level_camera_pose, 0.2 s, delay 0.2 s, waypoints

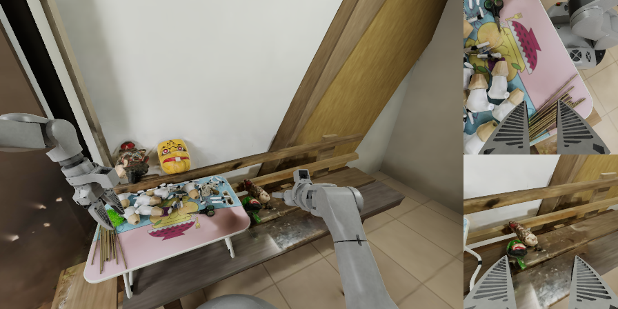R 248 575 628, 0 65 76, 100 1 -1, 119. L -415 531 459, 19 98 0, -5 1 -100, 56. Base. Camera 639, 0 50 86, 100 0 0
R562644407500565576600501499119 L396633365519598500495501400056 B500500500

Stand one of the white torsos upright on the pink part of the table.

L396633365518598500495501400056 B520497489
